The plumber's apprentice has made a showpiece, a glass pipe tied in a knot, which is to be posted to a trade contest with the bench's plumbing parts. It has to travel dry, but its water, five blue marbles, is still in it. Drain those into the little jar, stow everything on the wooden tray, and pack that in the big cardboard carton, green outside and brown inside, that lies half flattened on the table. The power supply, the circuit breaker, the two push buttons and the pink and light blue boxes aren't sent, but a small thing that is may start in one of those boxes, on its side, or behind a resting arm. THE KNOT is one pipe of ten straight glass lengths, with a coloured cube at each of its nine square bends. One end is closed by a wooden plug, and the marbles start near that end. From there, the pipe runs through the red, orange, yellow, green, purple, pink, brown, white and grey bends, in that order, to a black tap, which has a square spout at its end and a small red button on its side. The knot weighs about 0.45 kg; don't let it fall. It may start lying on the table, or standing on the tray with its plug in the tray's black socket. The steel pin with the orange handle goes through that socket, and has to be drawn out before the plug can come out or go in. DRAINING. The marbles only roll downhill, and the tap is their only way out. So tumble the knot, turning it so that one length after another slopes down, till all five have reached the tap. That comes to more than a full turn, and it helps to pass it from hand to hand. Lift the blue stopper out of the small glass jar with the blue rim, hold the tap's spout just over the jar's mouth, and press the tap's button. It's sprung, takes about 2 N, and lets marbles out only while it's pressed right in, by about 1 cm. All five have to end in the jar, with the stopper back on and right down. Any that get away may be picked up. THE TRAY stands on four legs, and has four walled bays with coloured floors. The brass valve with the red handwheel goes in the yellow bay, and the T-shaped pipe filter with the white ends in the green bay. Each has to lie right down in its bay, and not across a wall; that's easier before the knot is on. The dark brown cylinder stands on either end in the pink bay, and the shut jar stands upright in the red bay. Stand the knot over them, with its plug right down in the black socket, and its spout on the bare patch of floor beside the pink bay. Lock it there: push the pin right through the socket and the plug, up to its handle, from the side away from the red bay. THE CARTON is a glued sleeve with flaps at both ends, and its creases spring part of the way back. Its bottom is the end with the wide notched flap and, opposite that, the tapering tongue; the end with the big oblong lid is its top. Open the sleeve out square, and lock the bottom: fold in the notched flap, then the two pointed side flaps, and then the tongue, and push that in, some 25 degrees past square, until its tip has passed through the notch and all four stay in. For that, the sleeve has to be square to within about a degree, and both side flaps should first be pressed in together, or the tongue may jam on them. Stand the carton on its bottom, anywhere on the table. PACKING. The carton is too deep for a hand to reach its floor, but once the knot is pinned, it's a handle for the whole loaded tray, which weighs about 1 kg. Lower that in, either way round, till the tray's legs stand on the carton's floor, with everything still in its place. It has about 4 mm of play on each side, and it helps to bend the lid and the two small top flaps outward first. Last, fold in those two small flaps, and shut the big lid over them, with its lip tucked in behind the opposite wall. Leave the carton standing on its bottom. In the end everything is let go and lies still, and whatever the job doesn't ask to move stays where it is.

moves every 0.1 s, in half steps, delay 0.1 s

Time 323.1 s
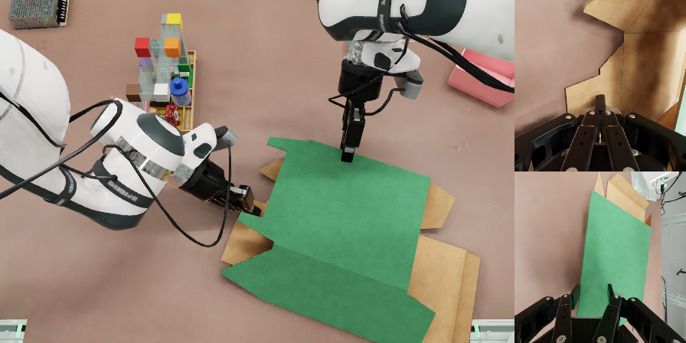C567 R546684337493580440483440422050e589561287 L504706314572564473561423479000e409566292

L504510504
L500510502
L496510502
L496510502
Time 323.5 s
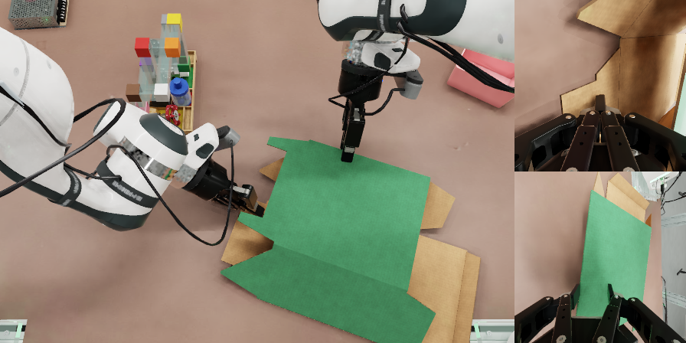C567 R546684337493580440483440422050e589561287 L505706315572564474560423478000e409567293

L496510502
L496510502
L496510502
L496510502
L496510502
L496510502
R496502492498508502500 L496510502
R492502486496518506500 L496510502
R487502476494526510500 L496510502
R481500464492532514500 L496510502
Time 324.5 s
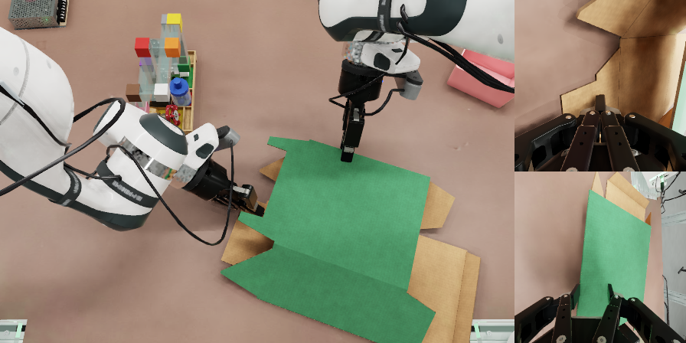C567 R546685338491580441479440423050e589561287 L505706315572564474560423478000e409567293

R477490451490526514500 L496510502
R473482439490520512500 L496510502
R471478431492512510500 L496510502
R468476429494508508500 L494510502
